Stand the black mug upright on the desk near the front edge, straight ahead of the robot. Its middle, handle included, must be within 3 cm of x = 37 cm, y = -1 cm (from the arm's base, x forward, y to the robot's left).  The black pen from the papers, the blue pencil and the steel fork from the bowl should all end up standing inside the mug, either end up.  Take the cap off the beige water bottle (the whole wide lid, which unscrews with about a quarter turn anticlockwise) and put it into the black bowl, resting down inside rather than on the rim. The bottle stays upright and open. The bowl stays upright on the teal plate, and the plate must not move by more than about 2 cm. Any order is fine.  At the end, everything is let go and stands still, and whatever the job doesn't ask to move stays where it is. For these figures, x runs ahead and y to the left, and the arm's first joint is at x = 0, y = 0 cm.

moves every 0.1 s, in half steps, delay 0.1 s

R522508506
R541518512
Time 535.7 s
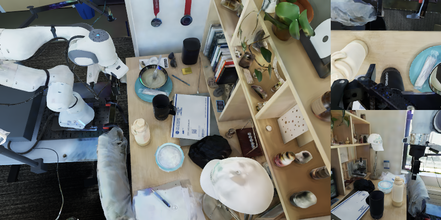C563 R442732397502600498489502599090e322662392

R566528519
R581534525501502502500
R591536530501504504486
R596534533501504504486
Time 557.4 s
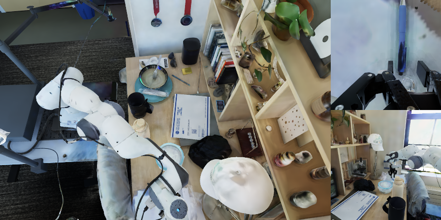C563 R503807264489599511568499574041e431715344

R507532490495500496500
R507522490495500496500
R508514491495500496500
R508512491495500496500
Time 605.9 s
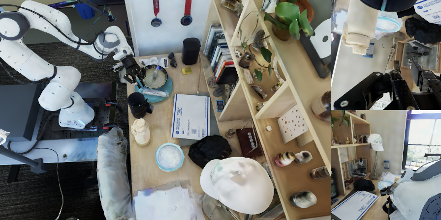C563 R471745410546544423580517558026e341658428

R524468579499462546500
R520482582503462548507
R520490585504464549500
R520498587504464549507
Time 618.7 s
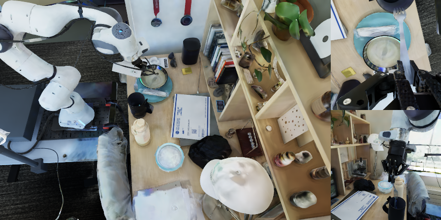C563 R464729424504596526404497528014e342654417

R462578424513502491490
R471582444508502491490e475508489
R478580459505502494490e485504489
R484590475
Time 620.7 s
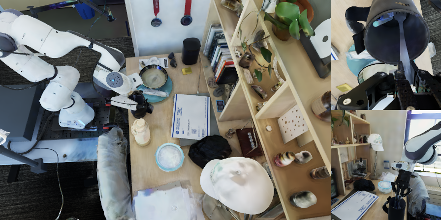C563 R458766411510592538404499528014e347650410

R492532489491500502490
R493526490493500500490
R493524490493502500490
R493524490493502500490
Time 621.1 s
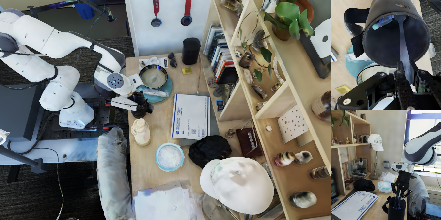C563 R458767411510592538404499527014e349650409

R492524489493502500490
R493520490494502502490
R494514492
R498506494
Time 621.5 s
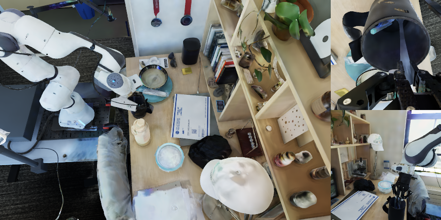C563 R457770410510593536404500527014e349650410

R501502494
R502498496
hold
hold
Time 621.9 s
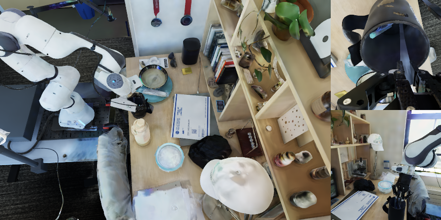C563 R457771410510593535404499528014e349650410

hold
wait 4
R501498502500500500514
R501498502500500500511
R498498501500500500511
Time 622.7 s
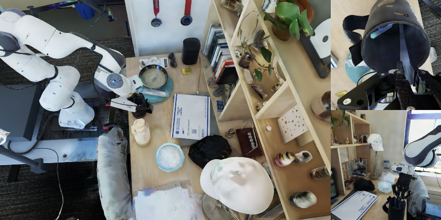C563 R457770409510593535404500528018e349650410

hold
R497472500
R497446500
R498428497
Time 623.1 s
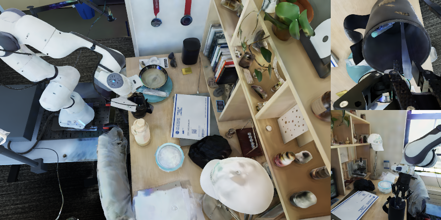C563 R457769410510593535404499529025e349650411

R495418489497502502500
R498412464494512505519
R502408442490520507519
R509402414487530509540
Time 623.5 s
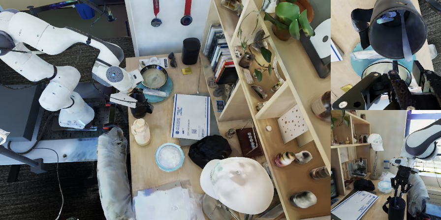C563 R459758409510594533405499532032e345652414

R513398396487534512540
R512416395485538513540
R511434397485540516535
R509462401485540516526
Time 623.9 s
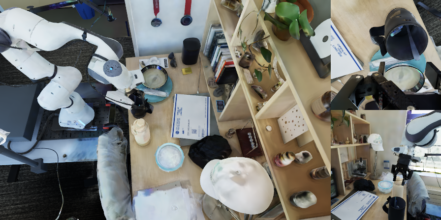C563 R462745395511596524413498548068e344653418

R511482403485540516517
R513500403486540518509
R515510402484538519500
R517518405486536518500
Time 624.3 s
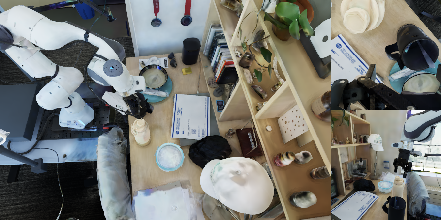C563 R464741381510599514425498566090e349652420

R520522416486532515500
R521522427488528511500
R518520440490522510500e547484466
R515518449492518509500e538486467
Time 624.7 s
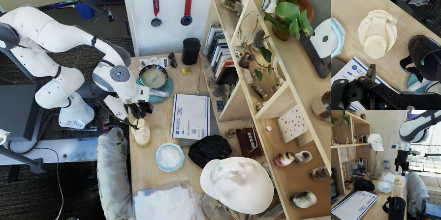C563 R465743370504600507438497578090e358650418

R514516458492514506500
R512514462494512505500
R510512466494510505500
R508512467494508505500
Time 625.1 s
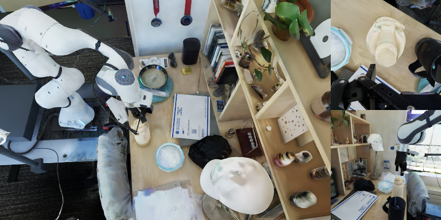C563 R467745365502600504444497583090e362648415

R507510472494506502500
R507512475494506502500
R507516475494506502500
R505514479495504504500
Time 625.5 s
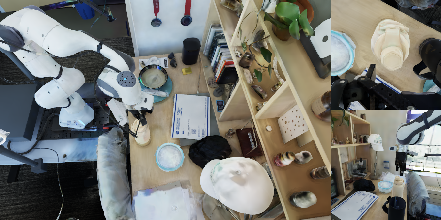C563 R468747362501600503448498585090e363648413

R504510482
R504506485
R504504485
R502504486
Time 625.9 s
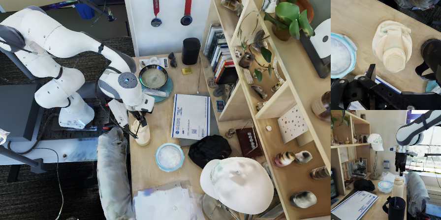C563 R468748362500600503449498586090e365648413

R501504487
R502504489
R502504493
R502502496
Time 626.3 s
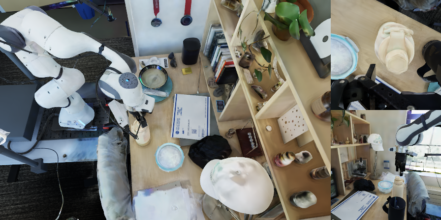C563 R468748360500600501449499586090e365648412

hold
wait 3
R498520497
R498540494
R497562492
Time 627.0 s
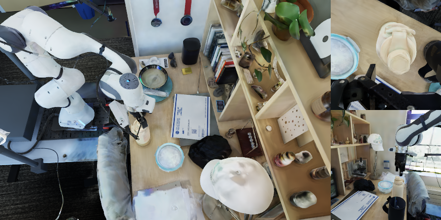C563 R469749360500600501449499586090e366647411

R494578495
R493578498
R493572500
R493554500
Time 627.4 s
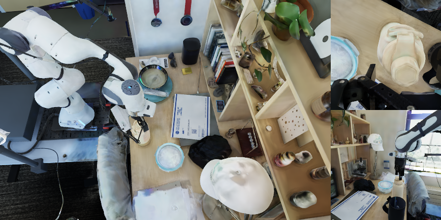C563 R469758359500600501449499586090e370647408

R491538502
R491524502
R491516502
R490512500
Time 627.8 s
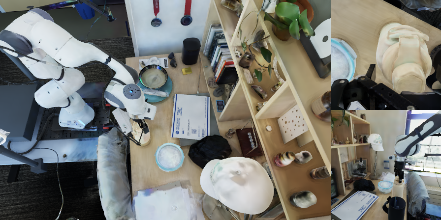C563 R469764359500600502449498586090e372646406

R490510500
R490510500
R490510500
R490508500
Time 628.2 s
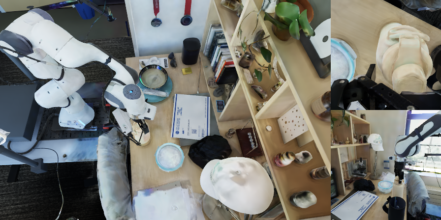C563 R469764359500600502449498586090e372646406

R490508500
R492508499497500500460
R493506500497500500460
R494504502497500500460
R496500501499500498460
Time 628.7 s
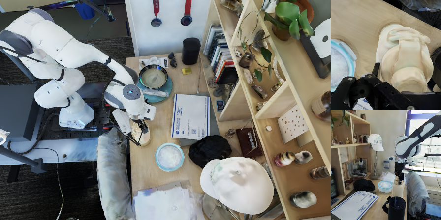C563 R468765359500600501449499586073e372646406

R496498501500500500460
R496498501500500500460
R496498501500500500460
R496498501
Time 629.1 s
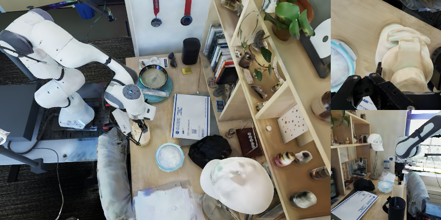C563 R468766359500600501449499586069e372646406

R496498501
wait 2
R498498501500480500490
R498498501500458500490
R500498500500420500490
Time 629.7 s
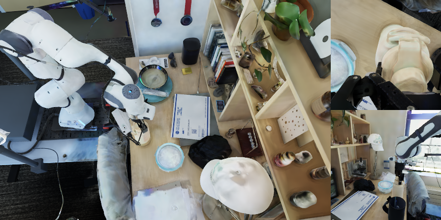C563 R468766359500600501446499584069e372647406

R500498500500390500490
R502498499500366500490
R502498499502354499490
R503498498502352499490
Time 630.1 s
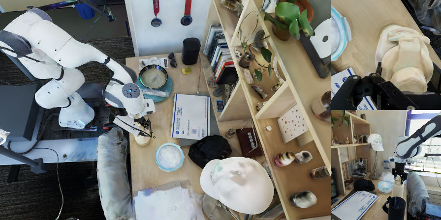C563 R467765359499600500411499545069e371646405

R505500496502352499490
R505500496502370499490e492498466
R506500498502388499490e495498466
R508502497503428500490
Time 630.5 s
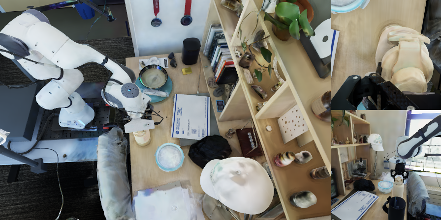C563 R467765359500600499403499477069e369646403

R506504498503458500490
R506506498503478500490
R506506498501488502490
R506488498501492502490
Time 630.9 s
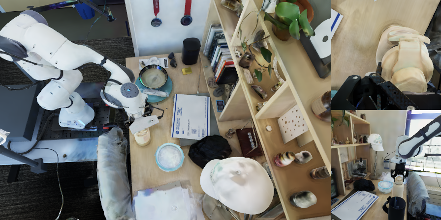C563 R467764359500600499410500457069e368646402

R506470498503494500490
R506436498
R504408499
R504400499
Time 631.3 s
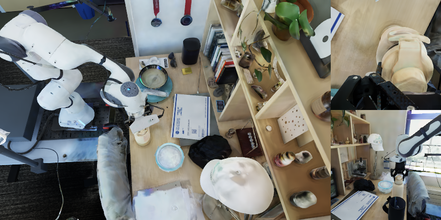C563 R467761359500600499411500455069e366646402

R503404500
R501434502
R500462503
R501484504505496504490
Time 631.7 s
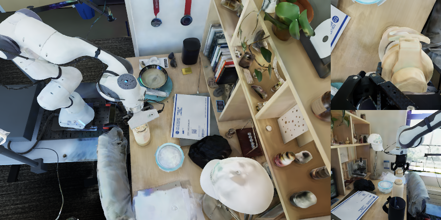C563 R468749358501600498411500455069e361647405

R501494504505496504490
R502494503505496504490
R504494502
R506496501
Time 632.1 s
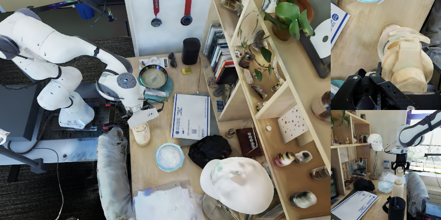C563 R467748359500600499411500454069e361647405

R506500501
R506502501
R504504502
R504502502
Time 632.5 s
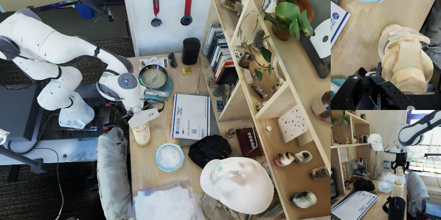C563 R467748359500600500412500453069e361647404

hold
hold
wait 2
R505490511
R513480521
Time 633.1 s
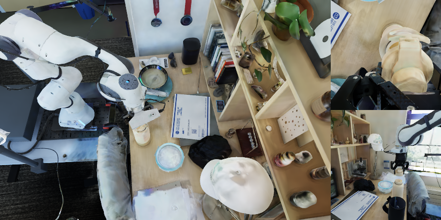C563 R468748359499600501412500453069e362647404

R524472542
R531468559
R534476577
R534486587496506501490
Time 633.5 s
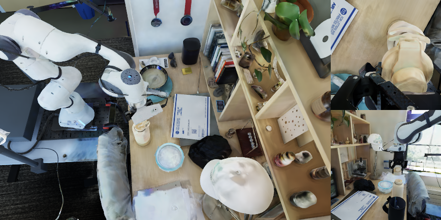C563 R471744364500600502413501451069e362647404

R530500592497506502490
R526510593497506502490
R523520592498506501490
R524526589498506501490
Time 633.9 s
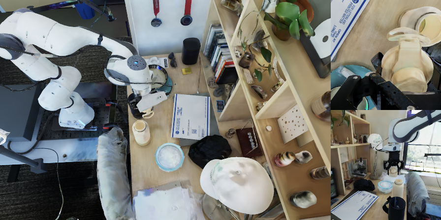C563 R476743379500600501413500451069e362647405

R524530587497506500490
R526534585497506500490
R526538585498506497490
R526542585498506497490
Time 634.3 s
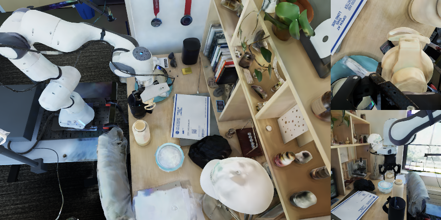C563 R478747393498600501413499451069e364647405

R523546585498506497490
R520548585496506495490
R518550586496506495490
R516552585496508495490
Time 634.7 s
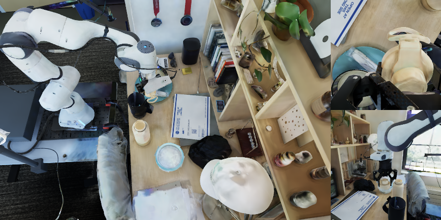C563 R480752406498600501413499451069e368646405

R514554584498508497490
R513554582498506497490
R512556581498506497490
R513556582496506495490
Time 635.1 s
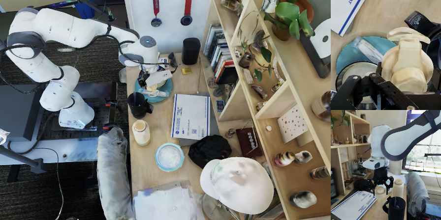C563 R481759419497600502413499452069e373646405

R513556582496504495490
R514556579496504495490
R514556579496504495490
R515556578496504495490
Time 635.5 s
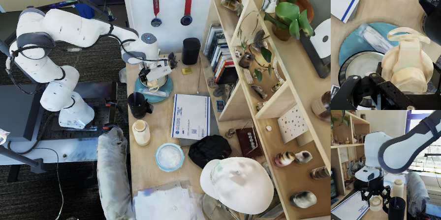C563 R481766432497600502412499452069e379647405

R515558581496504495490
R514558584496502495490
R514560584496502495490
R513562585
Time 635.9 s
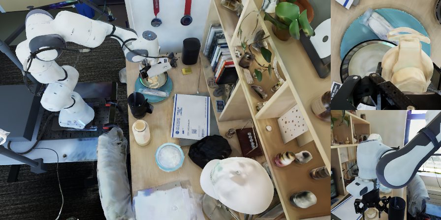C563 R482774444497600501412498452069e388648404

R511564586
R510568584
R509572583
R506574580502504496490e581536512
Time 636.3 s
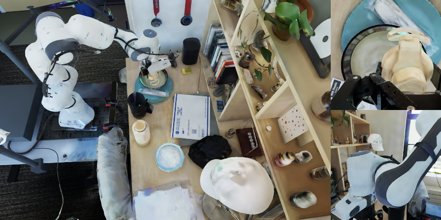C563 R481783455498600499412497452069e398651403

R507580570502504496490e578538515
R507584560501502494490
R510582540501502494490
R510578527501502494490
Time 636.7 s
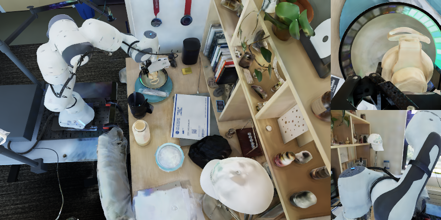C563 R480794464497600499412497453069e409656405

R512554516502502493490
R511546512502502493490
R511538512502502493490
R508536511501502494490
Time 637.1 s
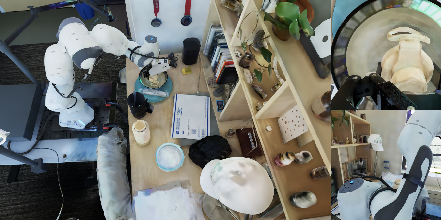C563 R481803465496600500412497453069e416661406

R507534512501502494490
R507526512502502493490
R508522514501500492490
R507520512501500492490
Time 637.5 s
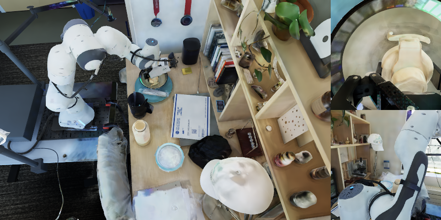C563 R481808465496600500412496453069e419663406

R507520512501500492490
R505520514502502493490
R505518511502502493490
R505514511502502493490
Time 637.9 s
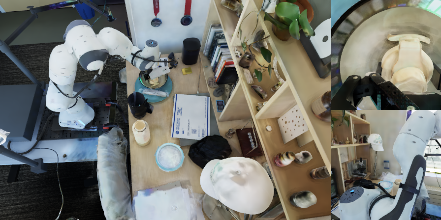C563 R481811465497600499412497453069e421665407

R505508511502500493490
R505504514502500493490
R505500514502500493490
R505500514502500493490
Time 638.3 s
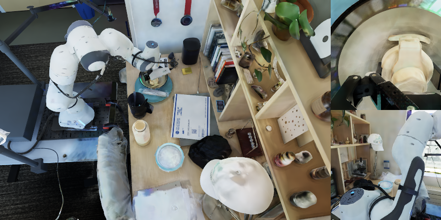C563 R481812465496600500412497453068e422666407

R504500512501500494490
R502500509
R499500506
hold
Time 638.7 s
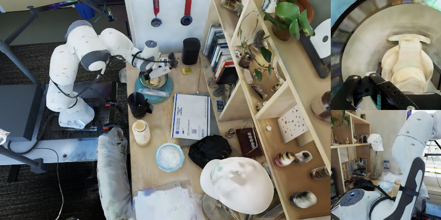C563 R482812466498600500412499453068e422666407

hold
hold
hold
R499500498500500500516
